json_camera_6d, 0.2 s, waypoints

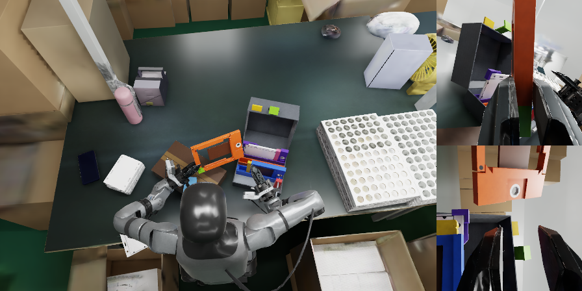R 133 88 1013, -47 -86 21, 0 -24 -97, 29. L -80 74 1021, 81 -58 -4, 34 53 -78, 14. Camera 1120, -2 -47 -88
{"right": {"position": [0.133, 0.088, 1.013], "rotation": [-0.884, 0.454, -0.110, -0.002, -0.239, -0.971], "gripper": 0.029}, "left": {"position": [-0.080, 0.074, 1.021], "rotation": [-0.471, -0.619, -0.628, 0.340, 0.530, -0.777], "gripper": 0.014}}

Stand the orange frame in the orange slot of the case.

{"right": {"position": [0.124, 0.093, 1.013], "rotation": [-0.894, 0.443, -0.072, -0.014, -0.188, -0.982], "gripper": 0.030}, "left": {"position": [-0.076, 0.077, 1.018], "rotation": [-0.498, -0.649, -0.576, 0.306, 0.490, -0.816], "gripper": 0.000}}
